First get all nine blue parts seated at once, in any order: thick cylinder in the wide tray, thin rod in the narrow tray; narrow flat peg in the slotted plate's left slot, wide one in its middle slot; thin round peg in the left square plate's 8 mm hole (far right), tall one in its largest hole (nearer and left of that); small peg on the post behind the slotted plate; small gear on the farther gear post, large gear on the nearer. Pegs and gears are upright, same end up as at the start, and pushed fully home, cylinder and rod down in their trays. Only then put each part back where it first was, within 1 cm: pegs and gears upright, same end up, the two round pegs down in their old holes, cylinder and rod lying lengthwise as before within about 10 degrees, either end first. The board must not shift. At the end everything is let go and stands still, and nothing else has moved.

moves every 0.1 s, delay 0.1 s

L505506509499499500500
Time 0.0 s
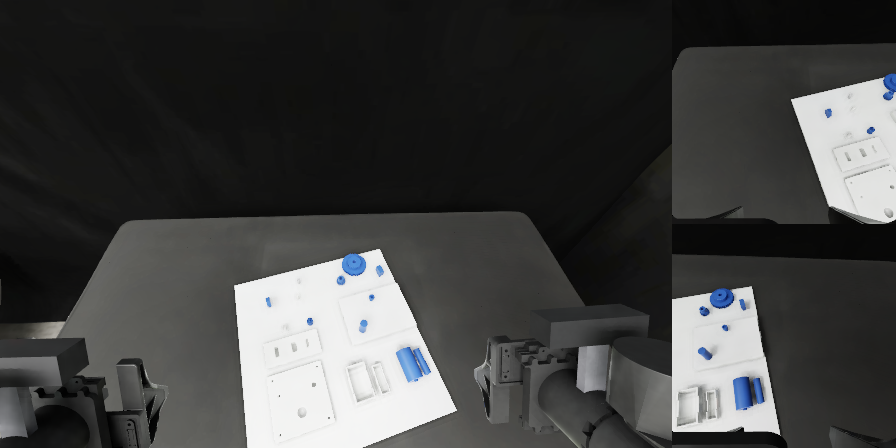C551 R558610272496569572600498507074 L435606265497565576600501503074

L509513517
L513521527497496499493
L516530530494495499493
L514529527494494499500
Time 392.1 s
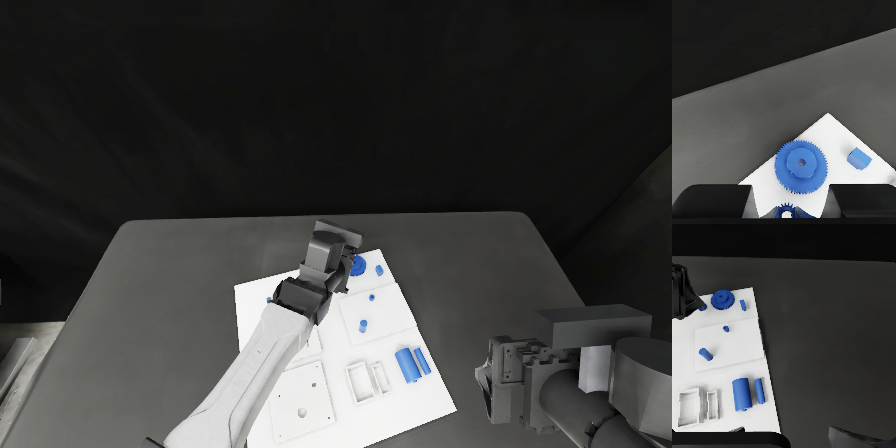C551 R558610272495569573600499507073 L503651334530560574592500462012

L501509497
L500504499
hold
L499498501
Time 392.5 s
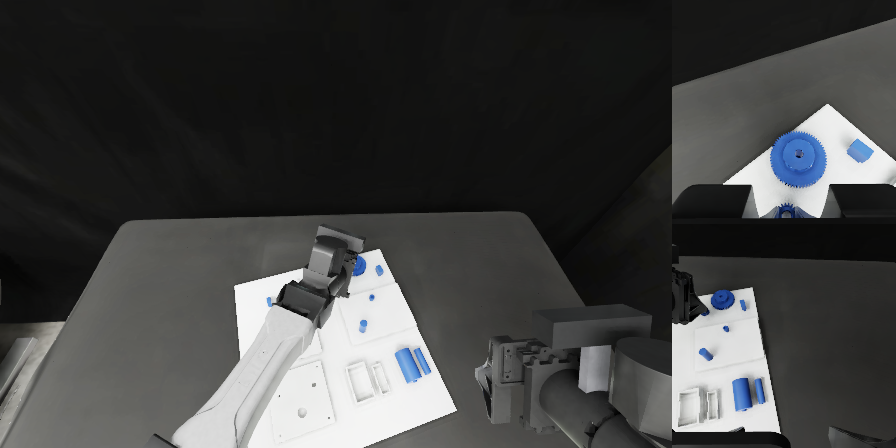C551 R558610272495569573600499507073 L503653333530562573593500462012

L499498500
L499498500
L499498500
L500496501
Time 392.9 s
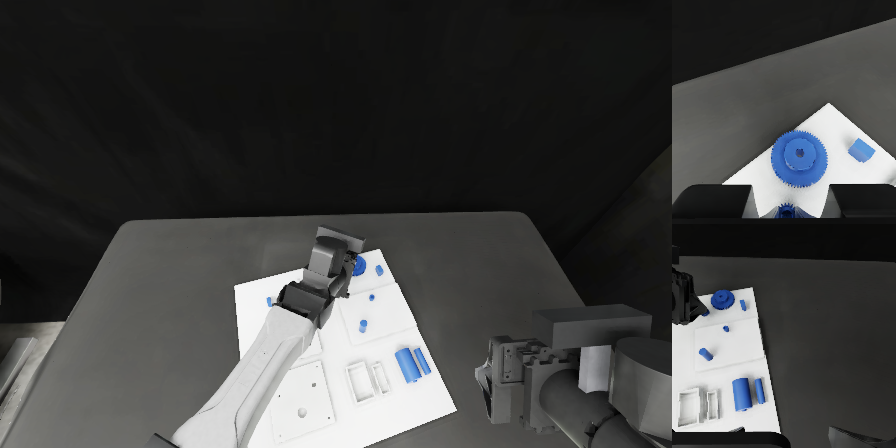C551 R558610272495569573600499507073 L503654333529562573593500463012

L500496501
L500496501
L500496501
L500496501
L500496501
L500496501
L500496501
L500496501
L500496501
L500496501
L500498501500501500490
L500501500
L500502501500501500505
L500503501
L500503501500501500508
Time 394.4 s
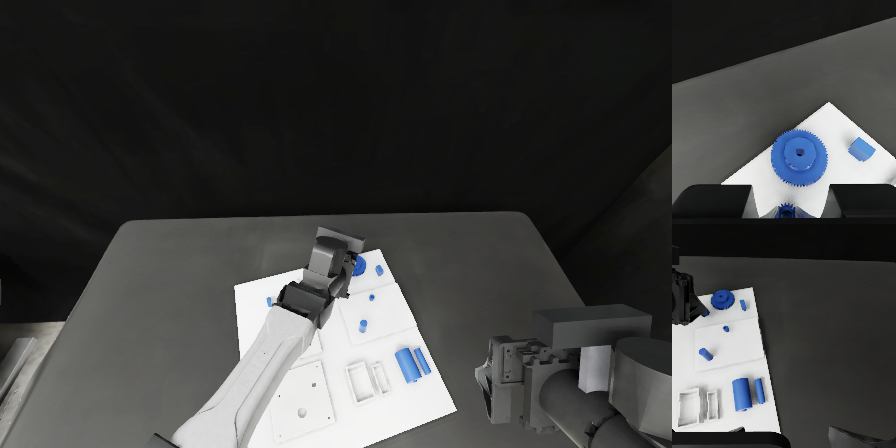C551 R558610272495569573600499507073 L503654333529562573593500463012

L500504501
L500504501
L499504501
L500504501500500501518
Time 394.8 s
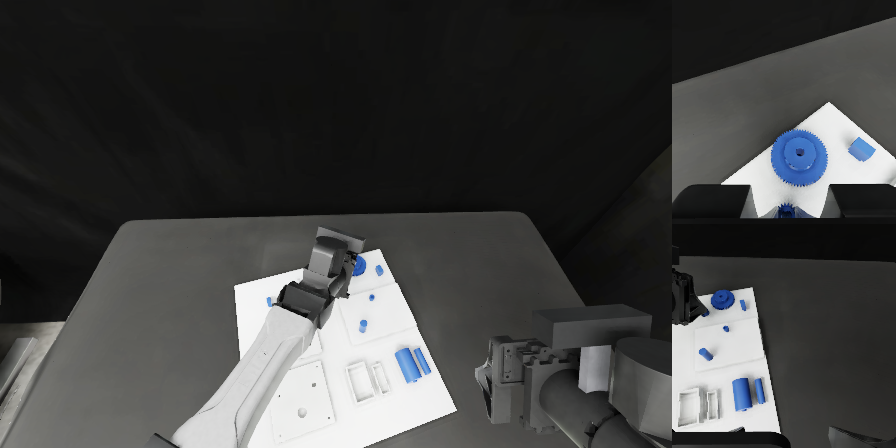C551 R558610272495569573600499507073 L503654333529562573593500463013

L500504501500500501518
L499503501500500501510
L500503501
L500503500
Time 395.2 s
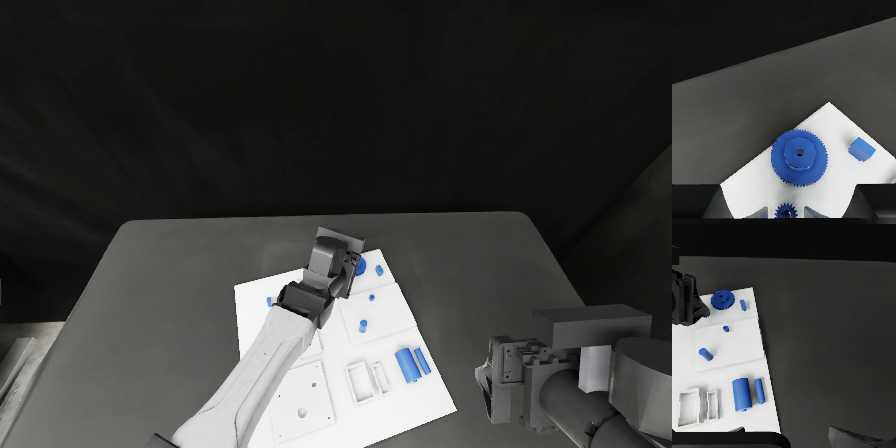C551 R558610272495569573600499507073 L503654333529562573593500462031

L500503500
L500503500
hold
hold
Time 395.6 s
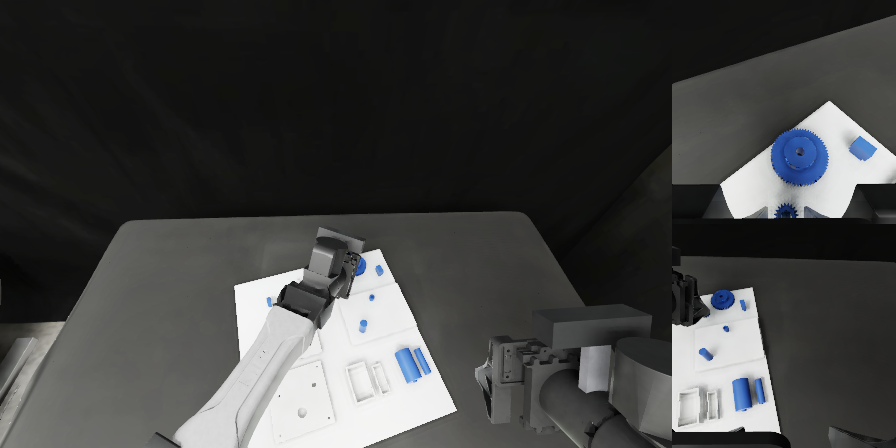C551 R558610272495569573600499507073 L503655333529563572593501462031

hold
hold
L501498501
hold
hold
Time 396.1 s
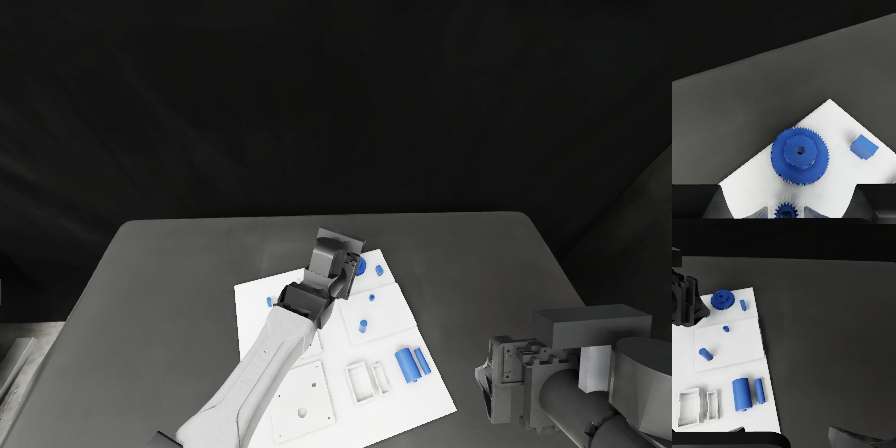C551 R558610272495569573600499507073 L503655333529563572593501462031

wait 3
L500493500501500499500
L500486501
L500476501503500498500
L501466502505500497500
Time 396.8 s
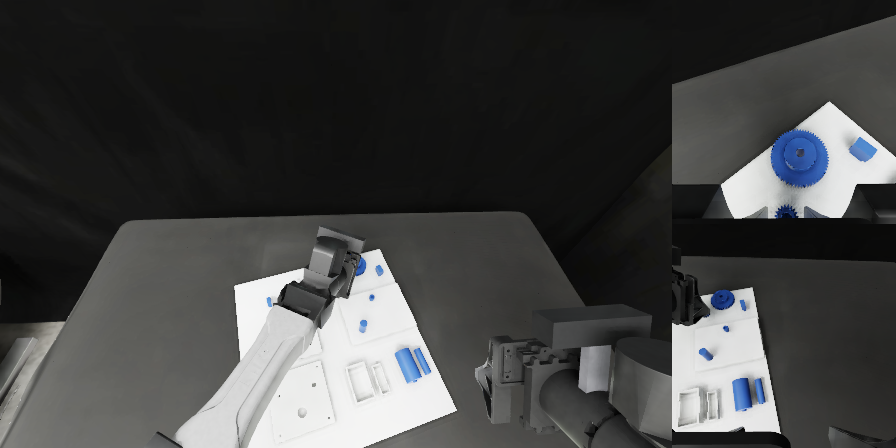C551 R558610272495569573600499507073 L503654333529562573593501462031

L501458502507500497500
L501448502508500496500
L494437495508500496500
L486427488508500496500
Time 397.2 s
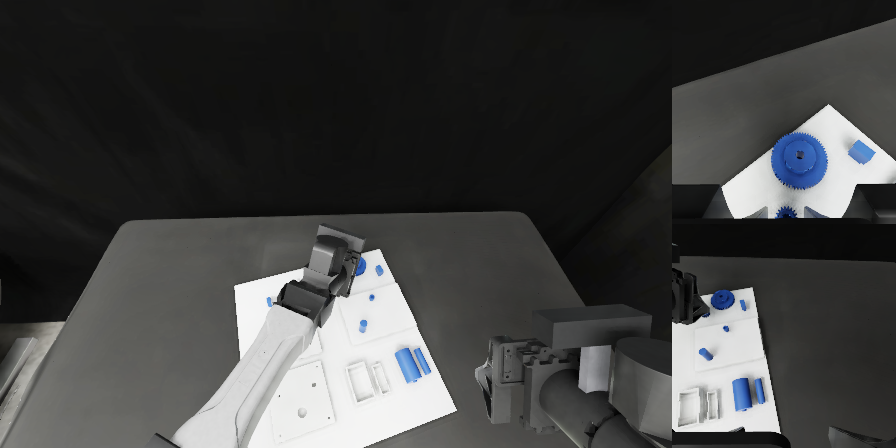C551 R558610272495569573600499507073 L503652333529561573593501462031

L474422476506499497500
L467425467505498497500
L461440466504496498500
L460455467503495498500
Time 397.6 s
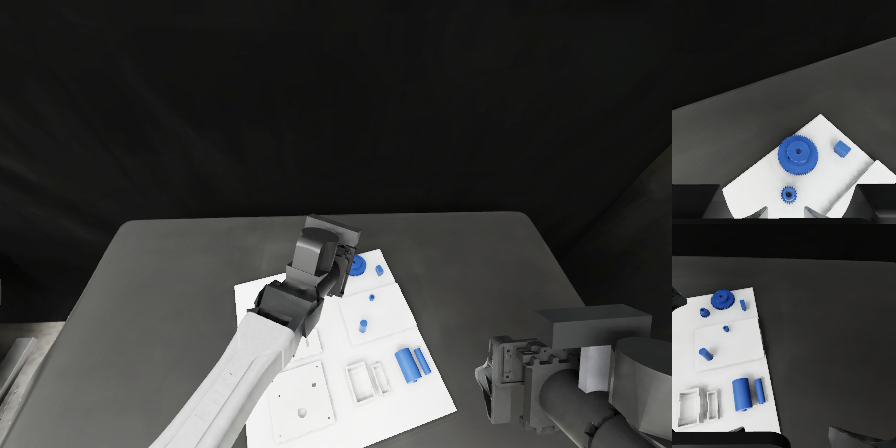C551 R558610272495569573600499507073 L497633324529558576593501464031

L461467468501495499500
L472478476500496499500
L473479475500495499510
L469478470500494499510
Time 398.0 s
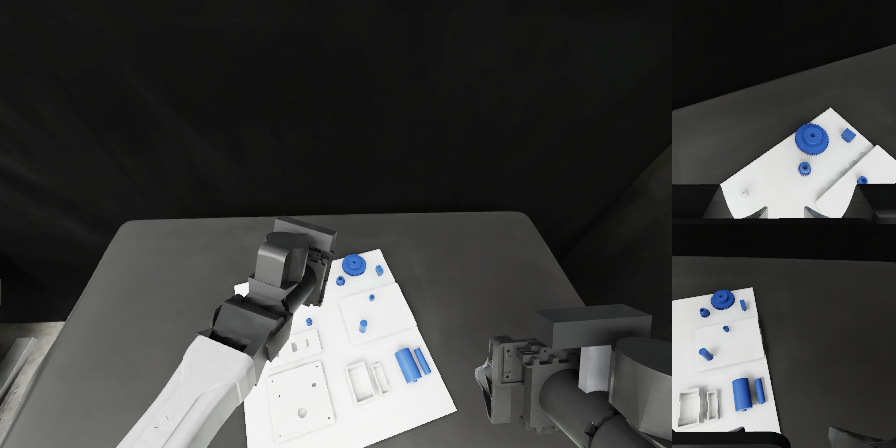C551 R558610272495569573600499507073 L489628317526559576594501467035

L463475466500493499505
L470474475502493498500
L469474474502492498506
L468479469500492498507
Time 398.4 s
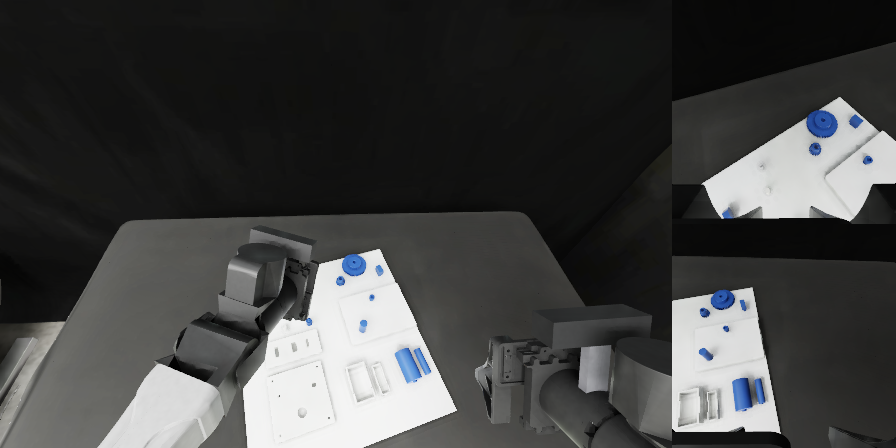C551 R558610272495569573600499507073 L481624310522559577596501471043

L463480464499491498500
L470481473500492498500
L470480473500492498506
L468483468499492499506
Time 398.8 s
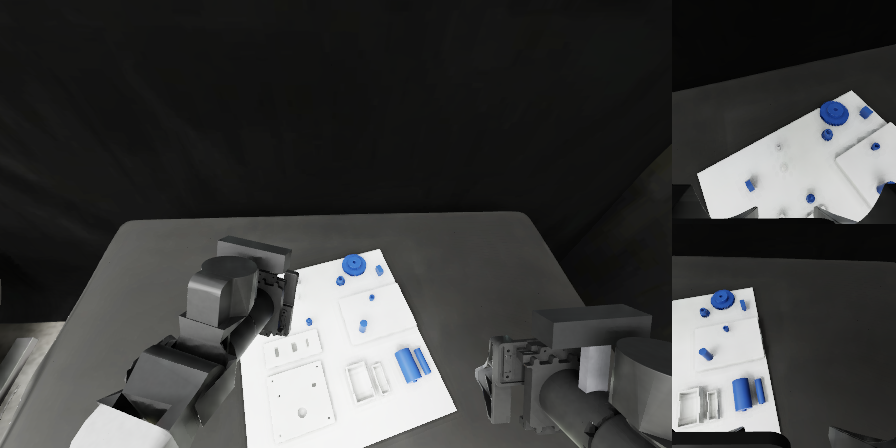C551 R558610272495569573600499507073 L473620303518560578597501477049

L463485461498491499500
L470484472500492499500
L471483472501492499506
L469485468500492499506
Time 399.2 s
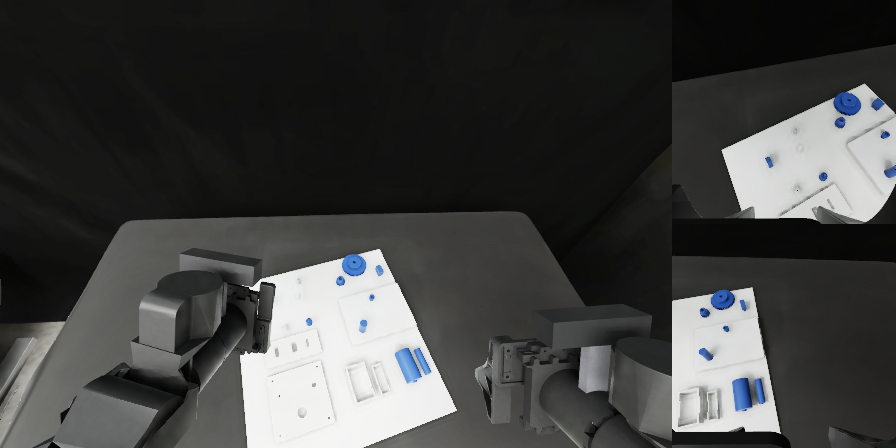C551 R558610272495569573600499507073 L465616295512562578599501483056

L464488461498491499500
L471487471500492498500
L472486471501493498507
L471489467499493499507
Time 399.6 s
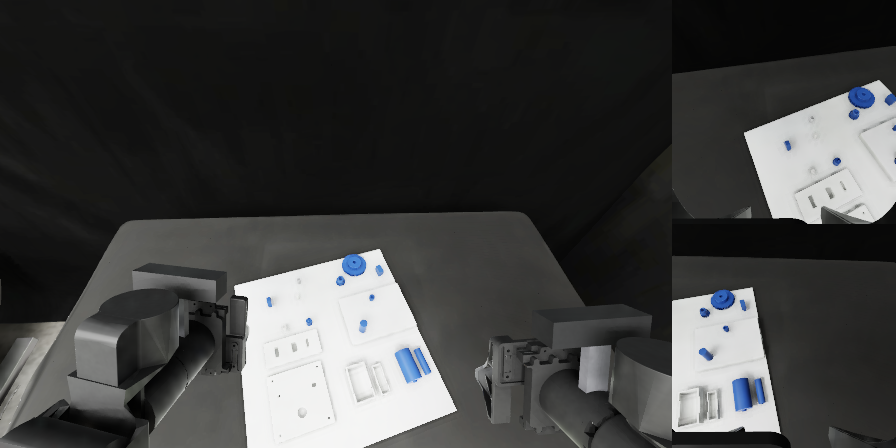C551 R558610272495569573600499507073 L456612287507563578599501490063

L466490460498492499500
L475490471500494499500
L476489471501495499505
L477493470500496499506
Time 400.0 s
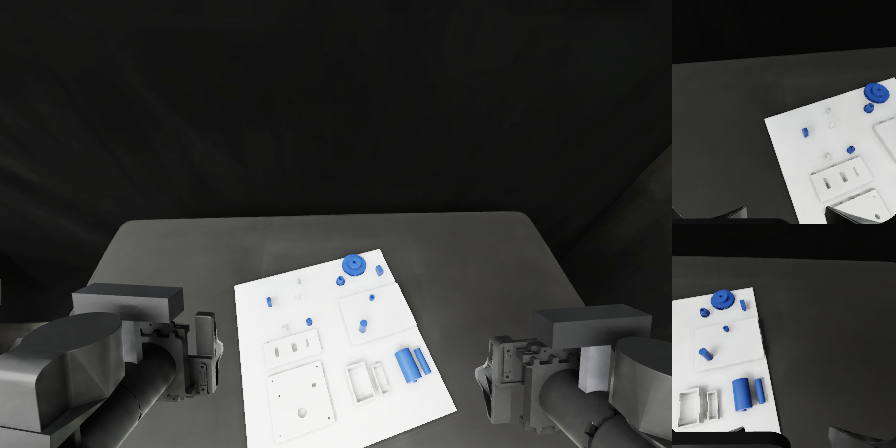C551 R558610272495569573600499507073 L448609279502564577600502497069

L475495468499496499500
L479493472500497499500
L488496478
L491499480
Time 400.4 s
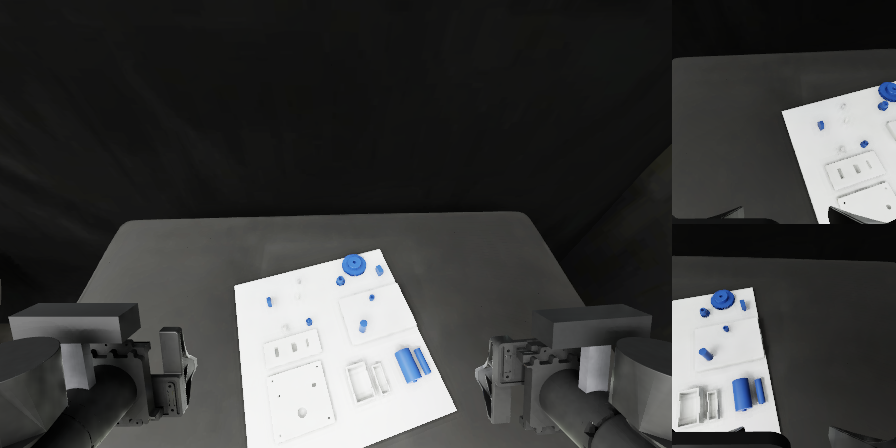C551 R558610272495569573600499507073 L440606273497564577600502502073

L491501480
L491500480499500499500
L492499481
L494499482
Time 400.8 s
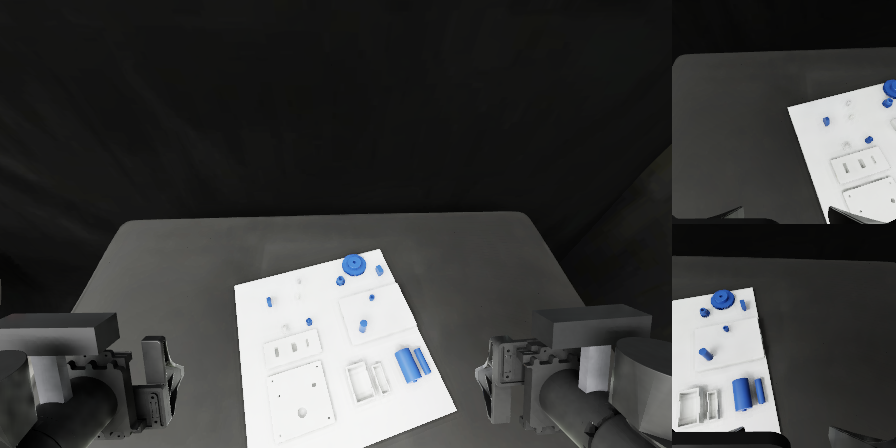C551 R558610272495569573600499507073 L438606271497565576600502503073

L493500482
L494500482499500499500
L495501483
L497501486
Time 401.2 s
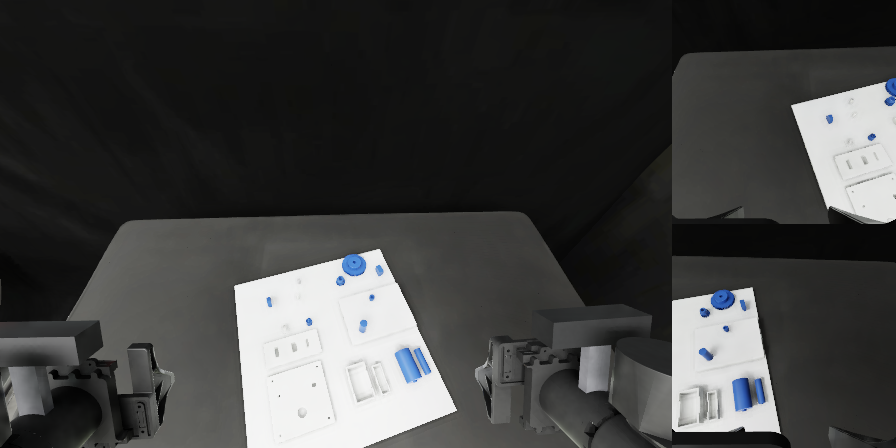C551 R558610272495569573600499507073 L436606268496565576600502503073

L498500488
L499500488
L499500488
L500500491
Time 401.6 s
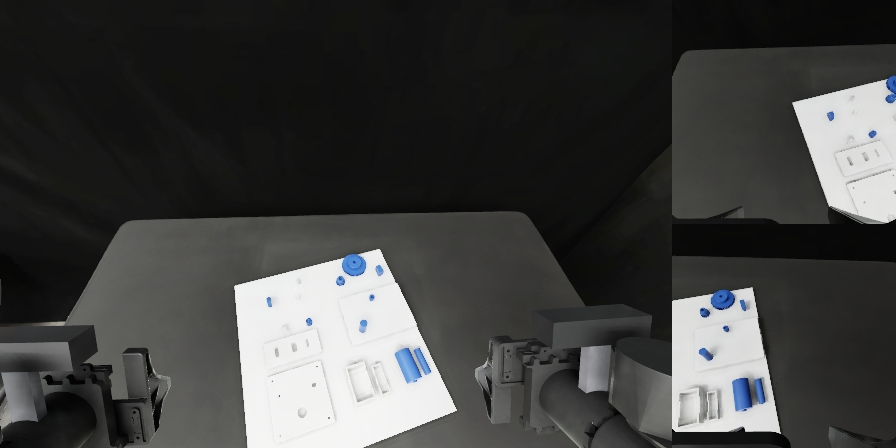C551 R558610272495569573600499507073 L435605266496565576600502503073

L501502495
L501503498
L500503499
hold
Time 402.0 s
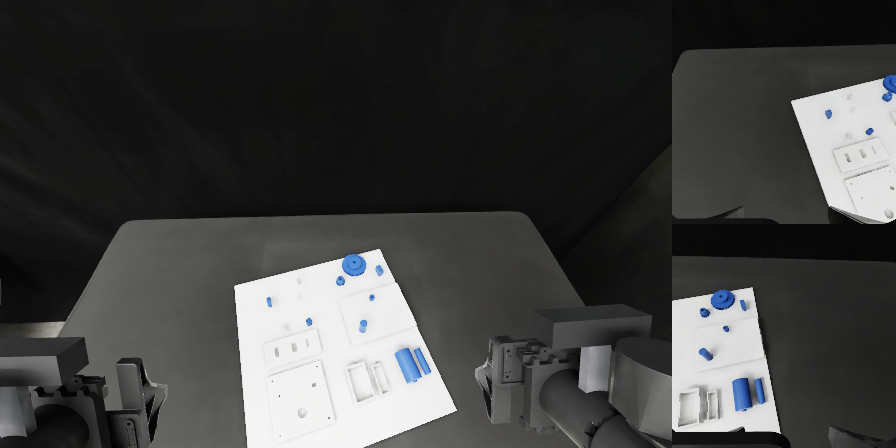C551 R558610272495569573600499507073 L435605265497565576600501503073

hold
hold
hold
hold
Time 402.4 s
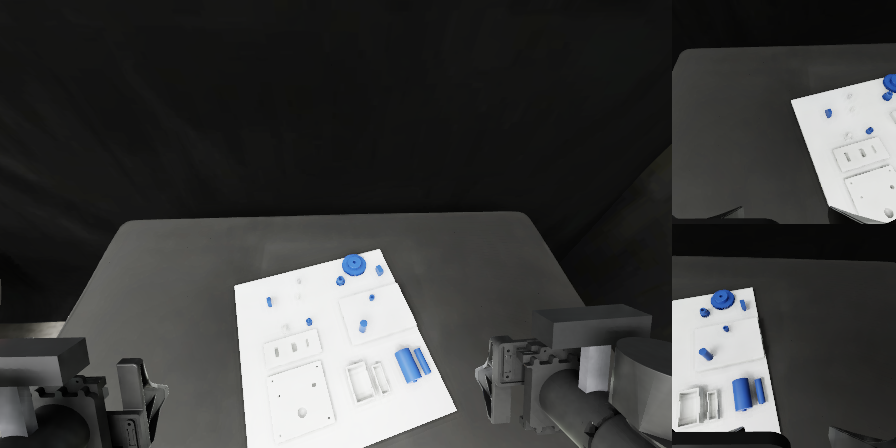C551 R558610272495569573600499507073 L435606265497565576600501503073

hold
hold
hold
hold
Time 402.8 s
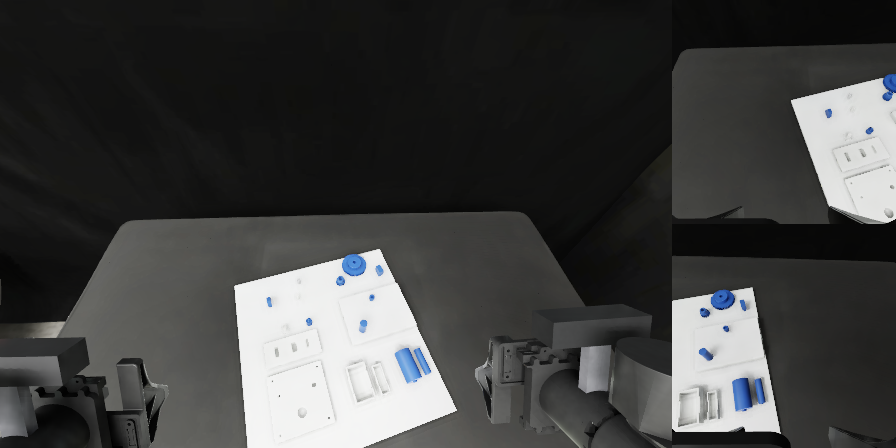C551 R558610272495569573600499507073 L435606265497565576600501503073

hold
hold
hold
hold
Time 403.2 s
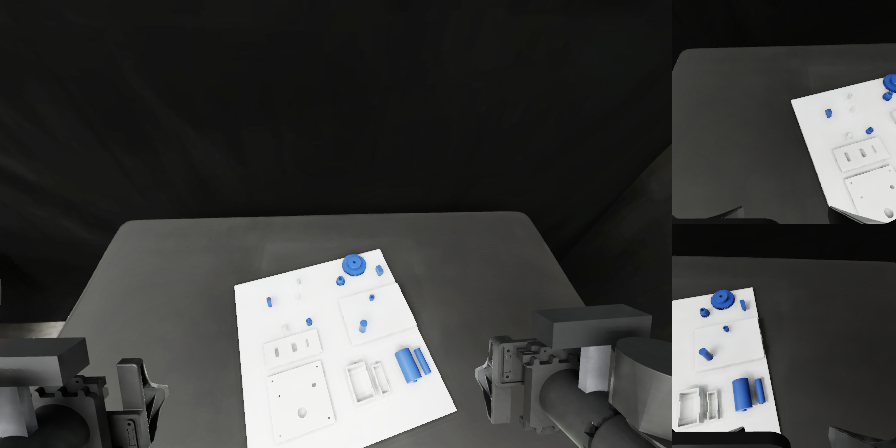C551 R558610272495569573600499507073 L435606265497565576600501503073

hold
